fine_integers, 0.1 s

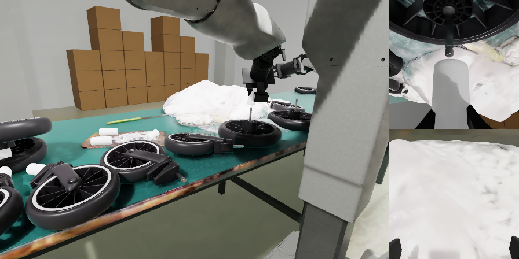R 449 -254 217, 94 0 -33, 0 -100 1, 89. L 306 55 176, 50 -44 -74, 68 74 1, 21. Camera -177 736 294, 73 -61 -31, -64 -77 1
44936,-25390,21668,25551,38,18190,8924,30625,5513,17563,8884,22682,-3224,2144

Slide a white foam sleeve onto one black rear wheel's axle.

44938,-25405,21672,25547,55,18188,8904,30551,5245,17349,8851,22700,-3238,1499
